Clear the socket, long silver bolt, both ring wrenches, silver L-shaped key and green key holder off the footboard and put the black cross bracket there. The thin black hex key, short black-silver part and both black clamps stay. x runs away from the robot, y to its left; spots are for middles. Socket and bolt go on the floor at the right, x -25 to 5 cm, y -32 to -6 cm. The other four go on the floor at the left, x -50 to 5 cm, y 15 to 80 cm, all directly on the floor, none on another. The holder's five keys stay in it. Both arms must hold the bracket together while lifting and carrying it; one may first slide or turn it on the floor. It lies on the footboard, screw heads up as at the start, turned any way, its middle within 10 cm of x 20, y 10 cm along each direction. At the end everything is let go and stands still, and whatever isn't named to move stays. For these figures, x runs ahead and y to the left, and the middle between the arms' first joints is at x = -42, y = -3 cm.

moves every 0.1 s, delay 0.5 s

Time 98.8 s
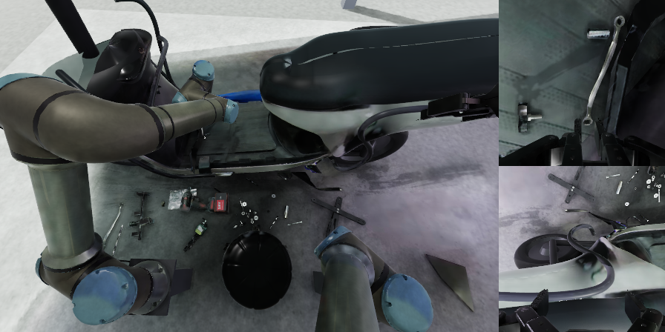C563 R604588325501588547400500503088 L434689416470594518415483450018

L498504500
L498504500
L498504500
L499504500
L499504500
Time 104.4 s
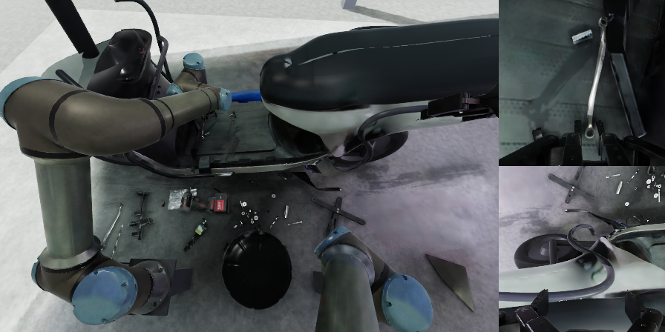C563 R604588325501588547400500503088 L439695417490599504402491485018

L500500500500500500482
L500500500500500500482
L500500500500500500483
L500500500500500500487
L500500500500500500487
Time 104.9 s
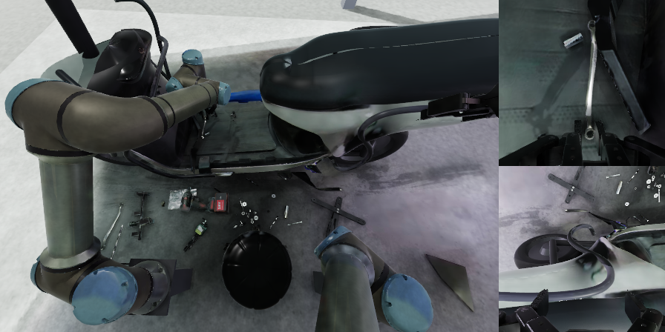C563 R604588325501588547400500503088 L440695417494600496400494499018

L500500500500500500487
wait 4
L500498500
L501495501
L501489501
L502484503
L505478502
L507476501
L512474494
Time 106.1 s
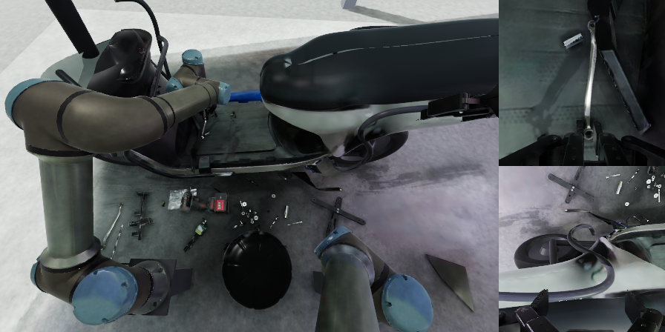C563 R604588325501588547400500503088 L440695417494600496400494499013

L515474489
L512482490
L506491496
L502498500
L502498500
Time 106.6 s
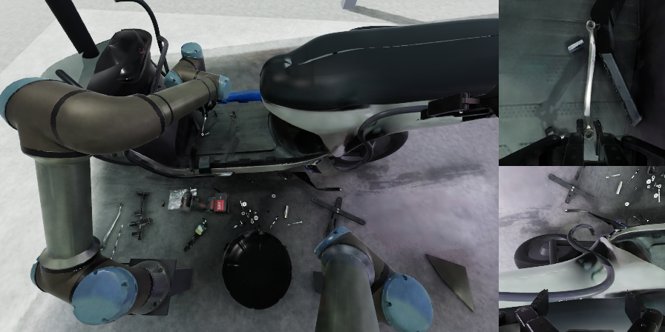C563 R604588325501588547400500503088 L441688417494600495400494499013

L502498500
L502498500
L501498500
hold
hold
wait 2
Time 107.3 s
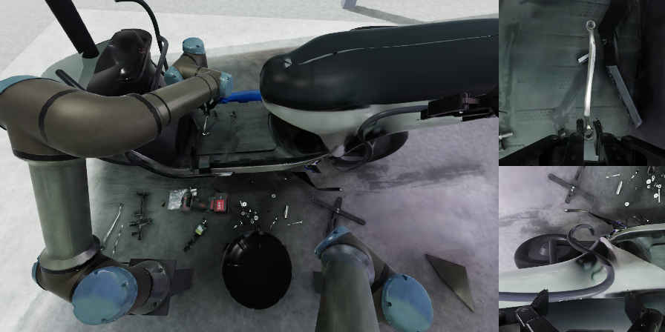C563 R604588325501588547400500503088 L445683414494600496400494499013

L503499497
L512498487500501499490
L525497472500502498490
L536496456500504497490
L544496441499505496490
L547495427499506495490
L546497414498507495490
L542498403498507495490
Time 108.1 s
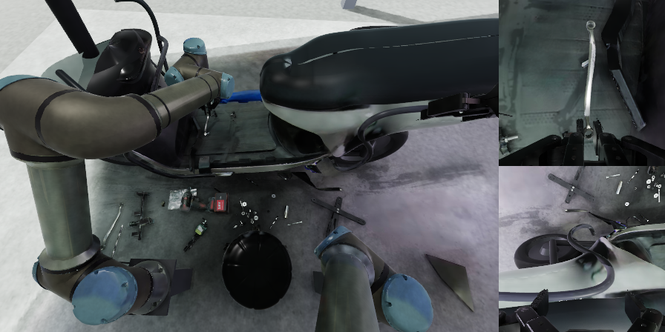C563 R604588325501588547400500503088 L447682412495600496400495500013

L535500395497508495490
L526502390496508494490
L515505391496508494490
L505508394496507495490
L497509400496507496490
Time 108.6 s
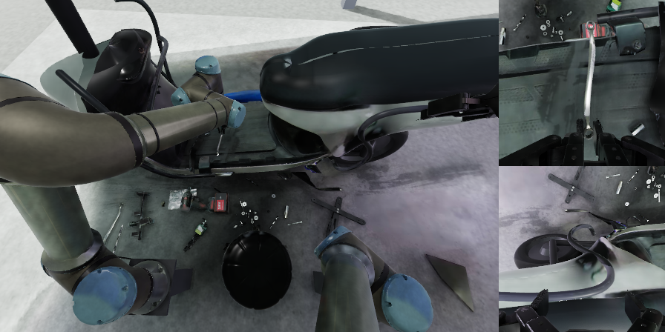C563 R604588325501588547400500503088 L467681381501600494400502509013

L490510409496507496490
L486510421496506497490
L484510436497505497490
L487508453498503498490
L491505472
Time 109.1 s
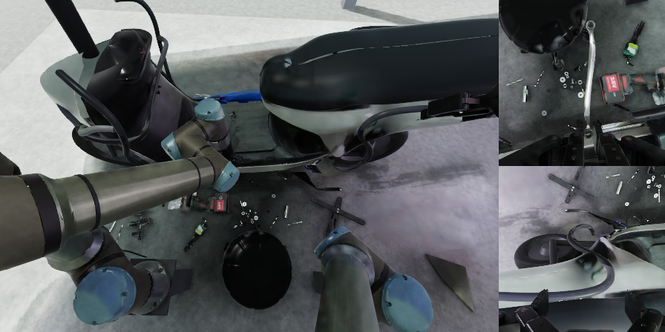C563 R604588325501588547400500503088 L476682336508599489402510519013

L496502488
L499501498
hold
hold
hold
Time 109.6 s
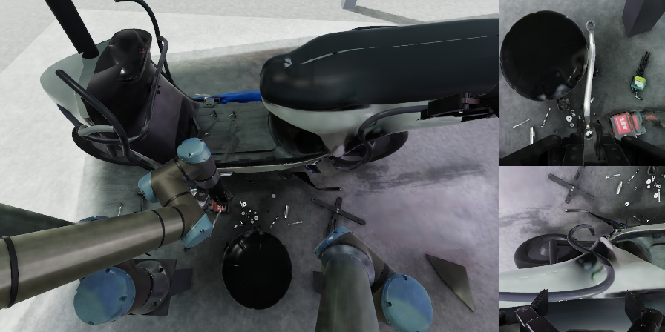C563 R604588325501588547400500503088 L470686301512598483405517527013

hold
L501502501
L502508503
L505518507500500501490
L507529510500499502490
L508539513501498503490
L507548513501497503490
L506556513502497503490
